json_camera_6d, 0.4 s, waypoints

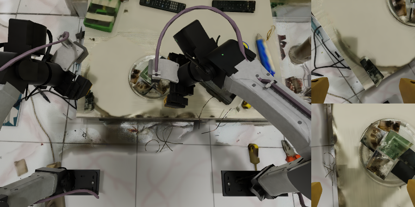R 37 -57 627, -48 17 86, 6 -97 23, 93. L -235 -75 611, 20 -4 98, 83 54 -14, 77. Camera 743, 0 -25 -97
{"right": {"position": [0.037, -0.057, 0.627], "rotation": [-0.875, -0.166, -0.455, 0.065, -0.971, 0.229], "gripper": 0.093}, "left": {"position": [-0.235, -0.075, 0.611], "rotation": [0.523, -0.840, -0.145, 0.828, 0.541, -0.145], "gripper": 0.077}}

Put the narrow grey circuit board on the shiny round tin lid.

{"right": {"position": [-0.068, -0.050, 0.627], "rotation": [-0.836, -0.085, -0.542, -0.061, -0.968, 0.245], "gripper": 0.094}, "left": {"position": [-0.324, -0.054, 0.565], "rotation": [0.531, -0.828, -0.180, 0.817, 0.557, -0.151], "gripper": 0.077}}
